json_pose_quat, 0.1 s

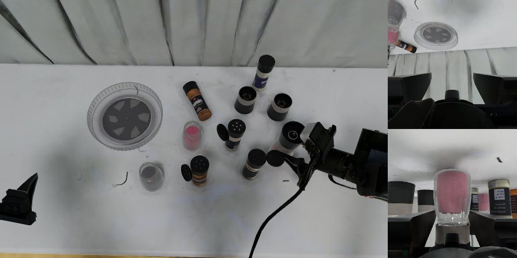R 429 -209 60, 50 75 -44, -83 56 0, 49. L 283 307 244, 81 -12 -58, 15 99 0, 68. Camera 149 1 719, 44 2 -90, 3 -100 -1
{"right": {"position": [0.429, -0.209, 0.060], "rotation": [0.467, -0.398, 0.748, 0.251], "gripper": 0.049}, "left": {"position": [0.283, 0.307, 0.244], "rotation": [0.457, 0.065, 0.887, -0.034], "gripper": 0.068}}

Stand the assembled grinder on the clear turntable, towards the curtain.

{"right": {"gripper": 0.033}, "left": {"gripper": 0.070}}
